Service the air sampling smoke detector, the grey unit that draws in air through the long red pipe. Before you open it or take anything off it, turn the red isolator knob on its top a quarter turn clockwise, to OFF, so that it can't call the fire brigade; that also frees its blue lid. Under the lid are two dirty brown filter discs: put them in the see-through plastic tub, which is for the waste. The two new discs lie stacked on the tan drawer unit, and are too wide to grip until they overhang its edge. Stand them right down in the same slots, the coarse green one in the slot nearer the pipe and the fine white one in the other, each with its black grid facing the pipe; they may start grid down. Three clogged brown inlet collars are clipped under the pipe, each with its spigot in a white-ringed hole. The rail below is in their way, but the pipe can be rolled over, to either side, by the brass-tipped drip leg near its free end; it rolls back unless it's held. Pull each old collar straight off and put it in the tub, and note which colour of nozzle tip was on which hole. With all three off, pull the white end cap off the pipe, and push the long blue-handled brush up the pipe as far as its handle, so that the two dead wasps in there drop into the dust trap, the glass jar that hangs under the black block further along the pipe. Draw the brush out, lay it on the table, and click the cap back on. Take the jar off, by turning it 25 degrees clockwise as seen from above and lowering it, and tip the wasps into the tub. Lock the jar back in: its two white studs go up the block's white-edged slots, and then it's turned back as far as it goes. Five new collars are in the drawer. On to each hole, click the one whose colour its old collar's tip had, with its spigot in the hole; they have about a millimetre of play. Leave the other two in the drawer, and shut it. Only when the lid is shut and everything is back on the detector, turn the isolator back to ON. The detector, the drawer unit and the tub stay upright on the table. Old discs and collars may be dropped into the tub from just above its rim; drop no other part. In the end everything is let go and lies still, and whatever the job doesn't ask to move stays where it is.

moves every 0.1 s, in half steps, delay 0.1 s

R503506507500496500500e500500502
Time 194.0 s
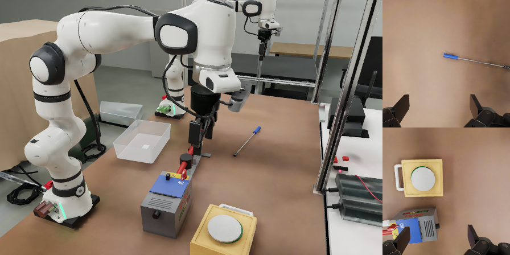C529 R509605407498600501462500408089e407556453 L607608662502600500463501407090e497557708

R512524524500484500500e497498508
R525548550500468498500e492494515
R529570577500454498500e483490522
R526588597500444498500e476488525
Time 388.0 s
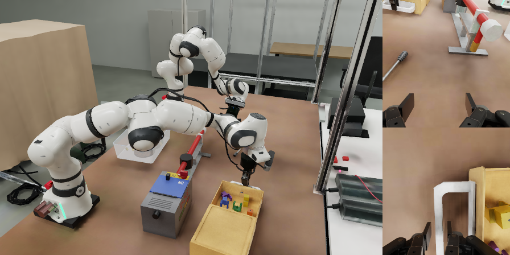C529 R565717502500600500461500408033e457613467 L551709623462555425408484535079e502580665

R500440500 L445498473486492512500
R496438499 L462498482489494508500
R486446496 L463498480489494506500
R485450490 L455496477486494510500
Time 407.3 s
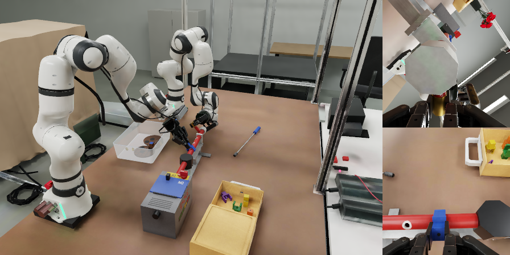C529 R498691547560578482471500404023e403558490 L502682592461487409573435477021e500577668

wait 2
R503504496
R505508497
R505508497500500500514
R501504496500500500514
R486484502500500500514
R472464512500500500507
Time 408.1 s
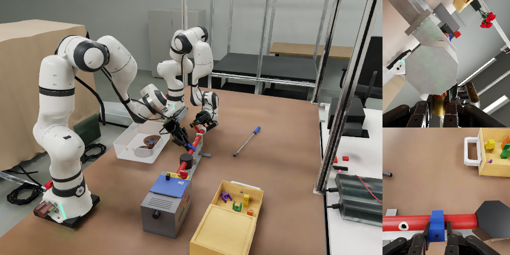C529 R498692546559578481471499404037e402557489 L502682592461487409573435477021e500577668

R464428521
R469414517
R484414510
R493422507
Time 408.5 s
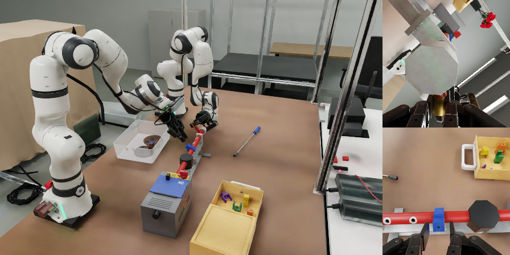C529 R492676548560578481470499405037e395554483 L502682592461487409573435477021e500577668

R499456508
R498484510
R498502510
R500496512
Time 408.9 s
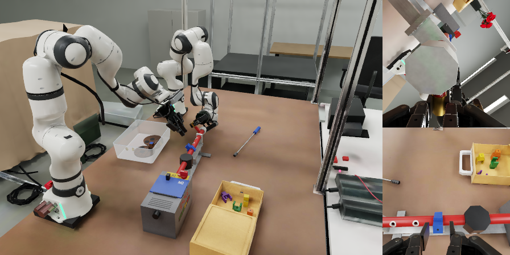C529 R492671547559578480470498405037e392552480 L502682592461487409573435477021e500577668

R500492512
R499498506
hold
hold
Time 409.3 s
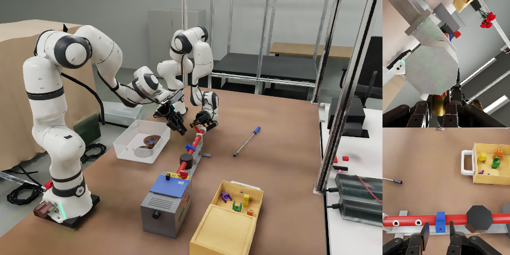C529 R492670548560578481471499404037e393552480 L502682592461487409573435477021e500577668

hold
R504498499e502500500
R515500494498502502500e507502505
R533502485495502505500e517506511
R552506478493504509500e529510521
R567508470492506513500e539514524
R575510463492506515500e547518525
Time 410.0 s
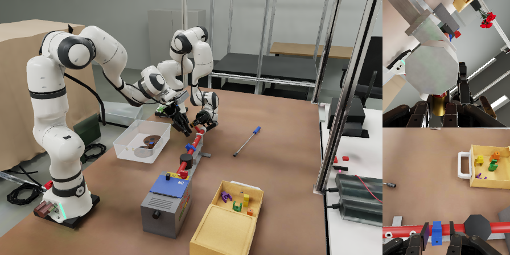C529 R500671544555580477468495405037e397554482 L502682592461487409573435477021e500577668

R582512456491506519500e555522525
R587516447491506521500e563528522
R590522443494506523500e570534519
R589526437498506526500e573538513
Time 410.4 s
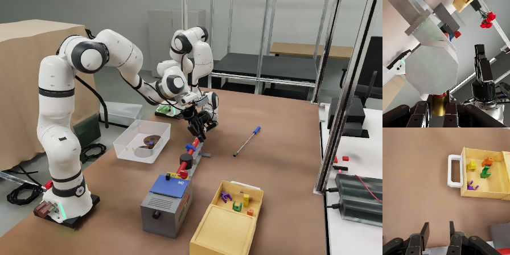C529 R517674533543585469465484408037e408559486 L502682592461487409573435477021e500577668

R588530429500504528500e576542506
R587532424504502527500e579548498
R581538423508500528500e579550488
R575540421510498526500e576554481
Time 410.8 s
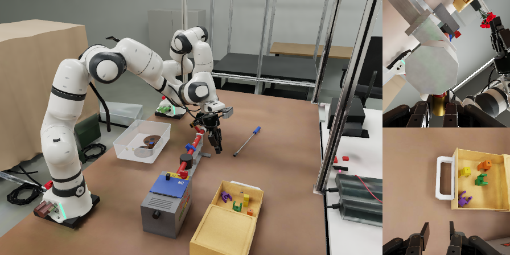C529 R538682514522593470467479408037e425569486 L502682592461487409573435477021e500577668

R571540422514498524500e573556475
R564540423517496521500e567556470
R556538424519494519500e560556465
R552534427520494515500e554556462
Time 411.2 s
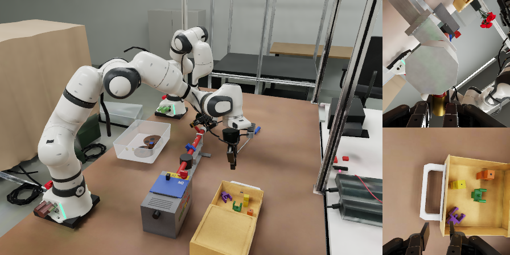C529 R551690496508598482472485405037e439580480 L502682592461487409573435477021e500577668

R544532436520494513500e546554463
R537528441519494509500e538548463
R530524450517494507500e531542466
R522518461514496504500e523534471
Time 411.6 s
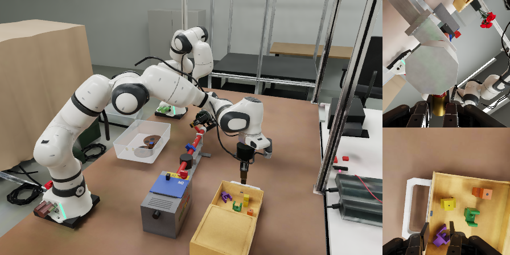C529 R559696483502600494476495403037e446588473 L502682592461487409573435477021e500577668

R516512472510496504500e517526480
R510508487506498503500e510516489
R502504498e505508497
hold
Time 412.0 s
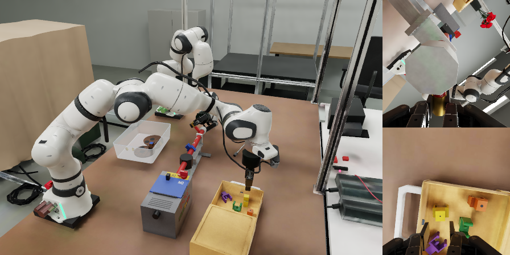C529 R562698478500600500478500402037e450593469 L502682592461487409573435477021e500577668

hold
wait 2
R498528500
R498556500500504500500
R502568502
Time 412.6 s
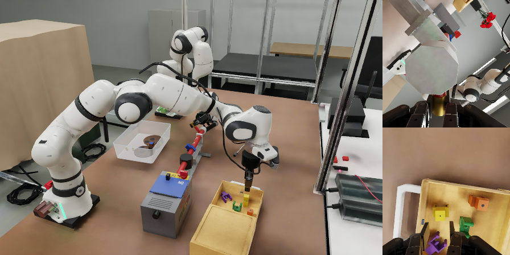C529 R561704478499600500477500403037e450595469 L502682592461487409573435477021e500577668

R504554501
R504538501
R504538501
R504528501
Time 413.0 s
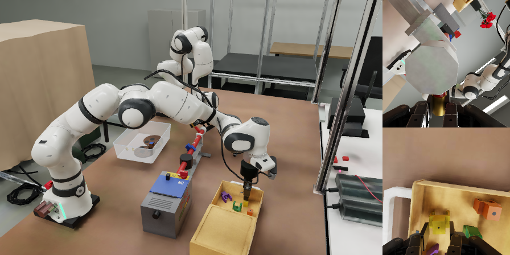C529 R561714478500600500477500403037e452599469 L502682592461487409573435477021e500577668

R504510501
R502496500500502500463
R498498500500502500463
R500500500500500500466
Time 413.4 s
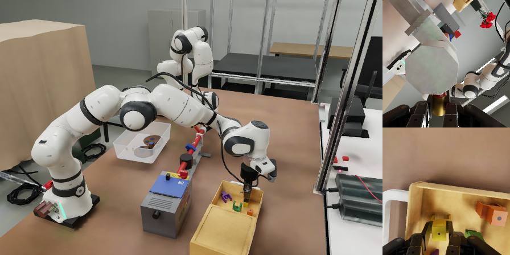C529 R561715478500600500476500403023e453600469 L502682592461487409573435477021e500577668

R500500498500500500477
R500460498500500500479
R500422500500500500479
R498386502500500500479
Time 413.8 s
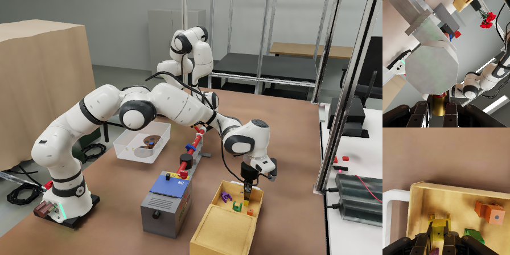C529 R562708478500600500476500403021e451597469 L502682592461487409573435477021e500577668

R496386501
R496394499
R498392500
R498388500
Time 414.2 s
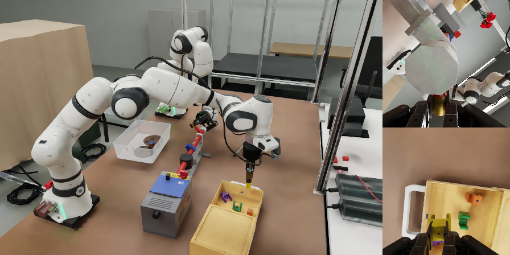C529 R562683478501600500476500403021e447588469 L502682592461487409573435477021e500577668

R498388502
R500398502
R500406502
R500450500
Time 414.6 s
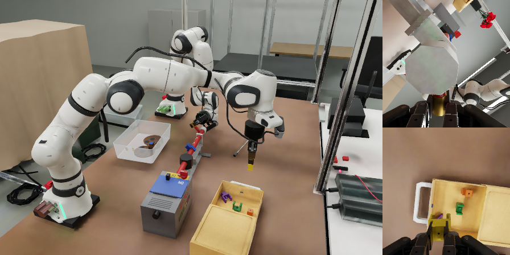C529 R561661478501600500476500403021e445585469 L502682592461488409573435477021e500577668

R500488500
R502512500
R504506501
hold
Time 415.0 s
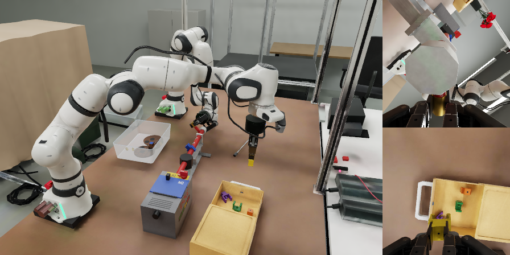C529 R561659478500600500476500403021e445585469 L502682592461488409573435477021e500577668

hold
hold
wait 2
R497502506498498500490e497498504
R490508523492492499490e492490515
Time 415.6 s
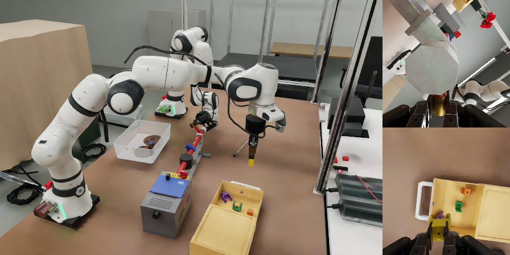C529 R561659478500600500476500403021e445585470 L502682592461488409573435477021e500577668

R480514550484484500490e483480532
R470518574476476496490e473472546
R462520589471468493490e462464553
R448522599467462491490e451456557
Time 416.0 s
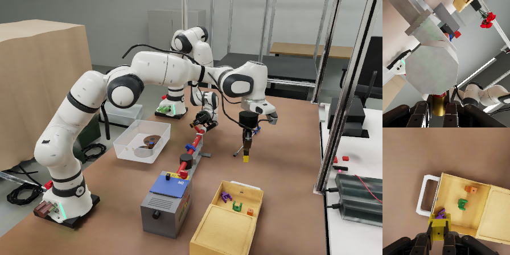C529 R556663494503599485495485401021e439580478 L502682592461488409573435477021e500577668

R436522614465454491490e443454558
R426522624466446487490e433454554
R416520627466442485490e426452547
R404518625470438483490e420452536
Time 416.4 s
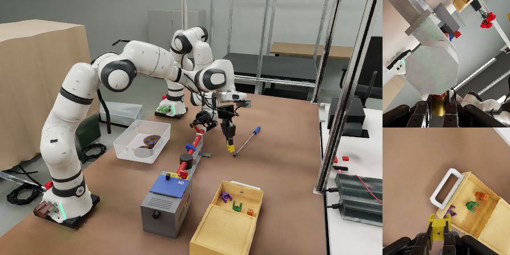C529 R542667518518593467527463411021e428572488 L502682592461488409573435477021e500577668

R393518627472436484490e419456528
R384520620478434484490e420460518
R378524609480436487490e426464509
R378524593485440490490e433468500
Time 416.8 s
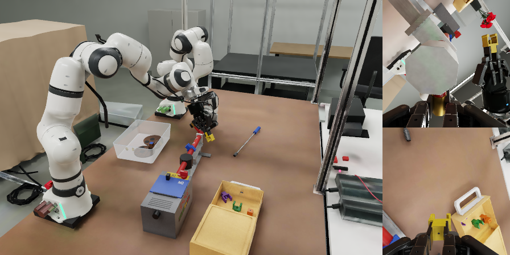C529 R518671546545583466560444442021e412564495 L502682592461488409573435477021e500577668

R389522574487446492490e444474495
R404518556491456495490e455480491
R428514535495468495490e467486491
R460508520498482498490e483492493
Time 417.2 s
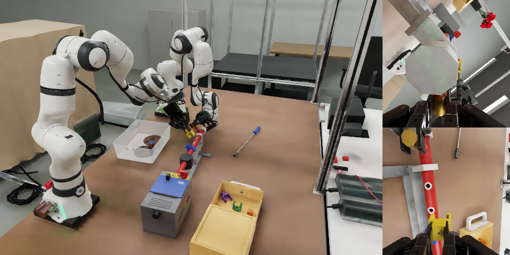C529 R495676562559578479573437473021e401559494 L502682592461488409573435477021e500577668

R489502504500494498490e494496497
R506498499
R504498501
hold
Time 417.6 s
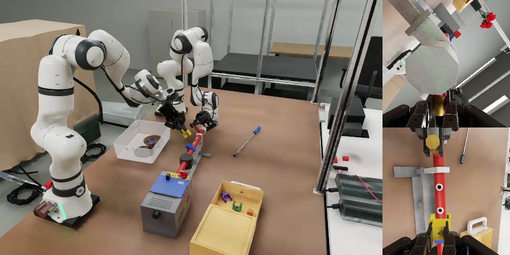C529 R492677563561577482574436477021e399558494 L502682592461488409573435477021e500577668

hold
R509512497
R517524495
R521534493
R521532495498500502490
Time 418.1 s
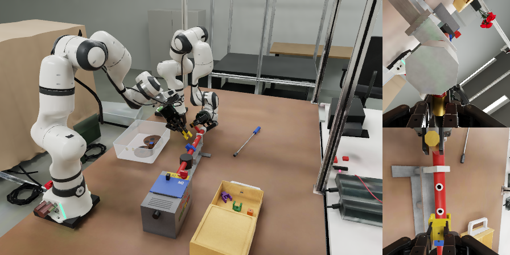C529 R494680562561577482574436477021e401559495 L502682592461488409573435477021e500577668

R519528497
R519526497
R514518498
R510510498
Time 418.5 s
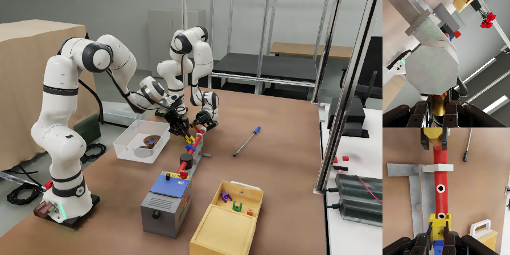C529 R498686561560577481574437478021e404561498 L502682592461488409573435477021e500577668

R508508499
R510512498
R512512498
R510510500
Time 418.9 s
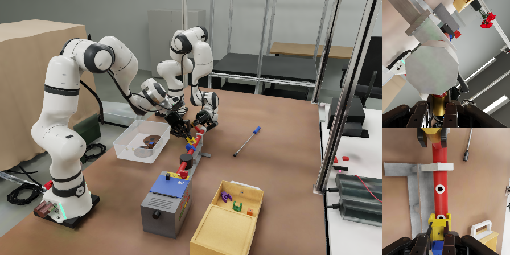C529 R499688561561577481574436478021e405562499 L502682592461488409573435477021e500577668

R508510499
R510512500
R512516498
R513516496
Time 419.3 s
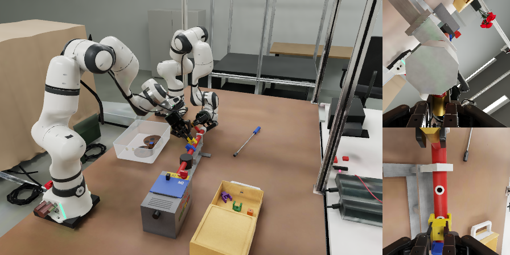C529 R500688561561577481574436478021e406563499 L502682592461488409573435477021e500577668

R513516494
R509510497
R504506499
hold
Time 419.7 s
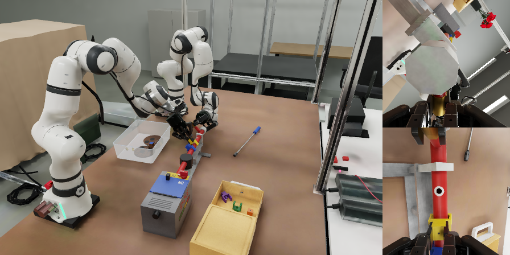C529 R501690560561577481574436478021e407564500 L502682592461488409573435477021e500577668

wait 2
R502504498
R506508499
R506508499500500500515
R502504498500500500515
R485480504500500500515
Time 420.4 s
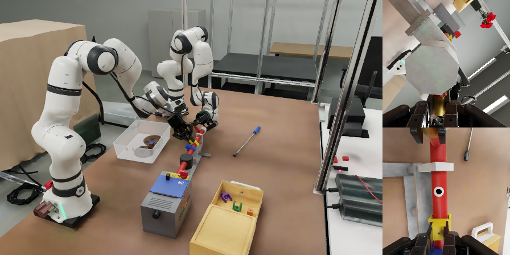C529 R502691560561577481574436478024e407564500 L502682592461488409573435477021e500577668

R468458509500500500508
R462428508
R469418503
R488424498
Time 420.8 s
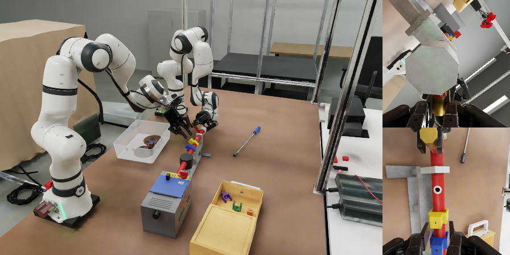C529 R496678562561577481573436478036e402560495 L502682592461488409573435477021e500577668

R495434495
R496468497
R498492500
R498508500
